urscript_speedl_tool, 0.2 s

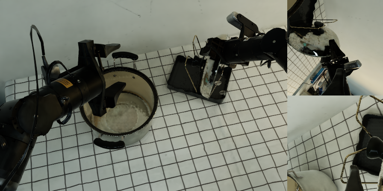R 194 632 486, -46 75 47, 83 55 -6, 48. L -57 456 320, 52 45 73, -10 -81 58, 76. Camera 816, 0 87 49, 100 0 0

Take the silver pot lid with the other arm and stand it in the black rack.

speedl(in_tool([0.001, -0.008, -0.135, -0.54, 0.07, -0.01]), a=5) # right
rq_move(117) # right
speedl(in_tool([0.000, 0.000, 0.000, 0.00, 0.00, 0.00]), a=5) # left
rq_move(59) # left
